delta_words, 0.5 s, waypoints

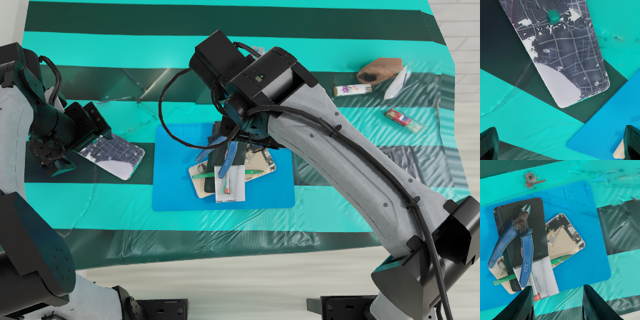R 29 624 256, 5 97 24, 98 0 -21, 34. L -283 707 252, 15 99 3, 77 -14 62, 85. Camera 814, 0 95 31, 100 0 0

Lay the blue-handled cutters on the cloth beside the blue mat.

R left 53 down 30 away 3 tipnear 4 cw 5 tipright 2 close 1 L right 8 up 42 near 11 tipaway 4 cw 7 tipright 4
